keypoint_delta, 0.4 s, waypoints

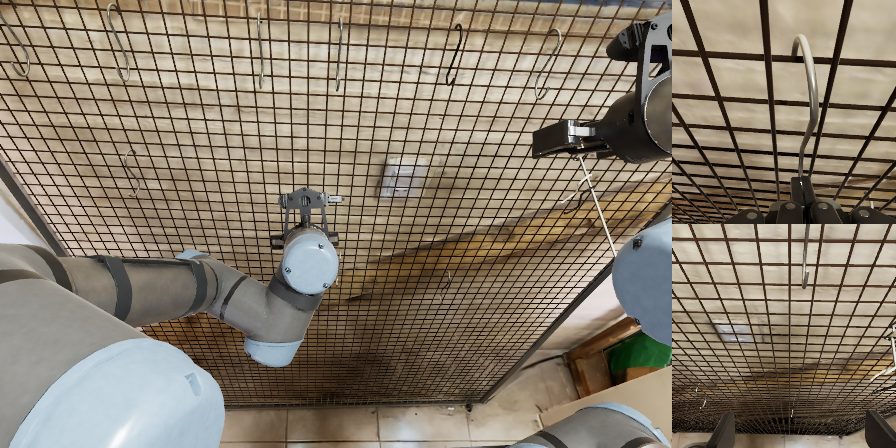R 329 400 398, -5 85 53, 100 2 6, 87. L -18 749 475, -6 77 64, 100 -1 9, 4. Camera 1943, 5 83 56, 100 -6 0

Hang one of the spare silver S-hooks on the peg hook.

L512457455497495506505495508
